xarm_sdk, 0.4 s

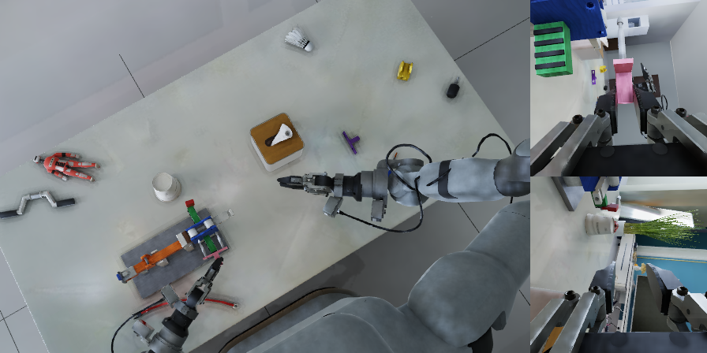R 371 -173 188, 56 80 -20, 10 17 98, 35. L 278 50 149, 48 -88 -1, -2 -2 100, 16. Camera 143 0 1365, 21 -12 -97, -48 -88 0
right.set_servo_cartesian([371.2, -172.5, 187.8, 101.4, 1.1, 145.3])
right.set_gripper_position(293)
left.set_servo_cartesian([278.5, 49.9, 149.4, 90.5, -1.7, 28.5])
left.set_gripper_position(133)

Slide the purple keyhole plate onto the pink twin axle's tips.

right.set_servo_cartesian([374.6, -206.1, 180.0, 112.3, -2.5, 137.7])
right.set_gripper_position(301)
left.set_servo_cartesian([284.1, 51.8, 124.2, 89.8, 0.0, 32.0])
left.set_gripper_position(0)
